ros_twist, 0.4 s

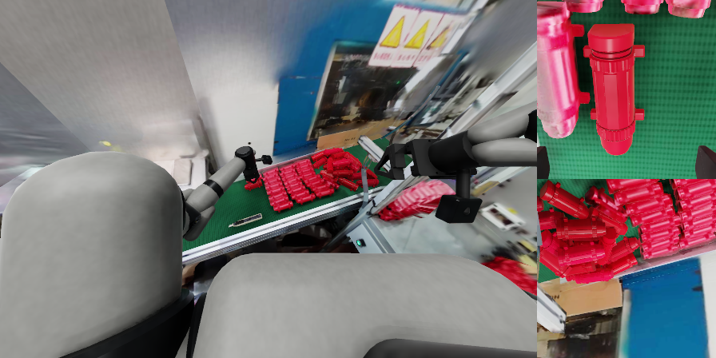R 320 -238 429, 55 4 -83, -3 100 2, 89. L 602 141 130, 18 -10 -98, -95 -29 -14, 67. Base. Camera 64 58 661, 70 0 -71, 0 -100 0

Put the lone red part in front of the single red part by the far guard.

right_twist: {linear: {x: 0.000, y: 0.000, z: 0.000}, angular: {x: 0.00, y: 0.00, z: 0.00}}
right_gripper: {position: 0.089}
left_twist: {linear: {x: -0.058, y: 0.001, z: 0.048}, angular: {x: -0.01, y: 0.00, z: 0.00}}
left_gripper: {position: 0.068}
cmd_vel: {linear: {x: 0.000, y: 0.000}, angular: {z: 0.000}}
